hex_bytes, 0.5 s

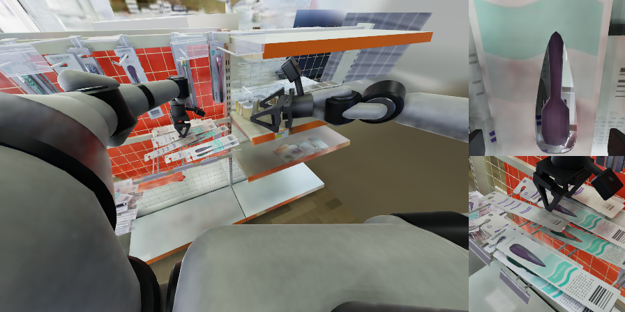R 71 199 372, -88 31 36, 38 0 93, 89. L -244 391 533, -11 99 -9, 46 -2 -89, 62. Base. Camera 1222, 0 72 69, 100 0 0

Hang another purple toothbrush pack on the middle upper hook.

80080080080080080002F78E7E38917D884A7EB4DB800800800
